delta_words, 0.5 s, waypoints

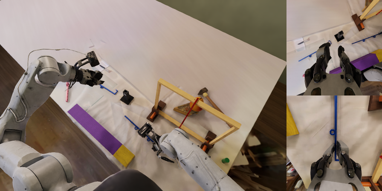R 65 846 199, -26 94 23, 67 1 74, 5. L -219 650 473, 64 70 31, 46 -3 -89, 22. Camera 868, 0 86 50, 100 0 0

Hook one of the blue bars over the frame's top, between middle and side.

R right 42 up 97 near 46 cw 19 tipleft 9 close 5 L right 116 up 97 near 63 tipnear 3 cw 14 tipright 13 open 1
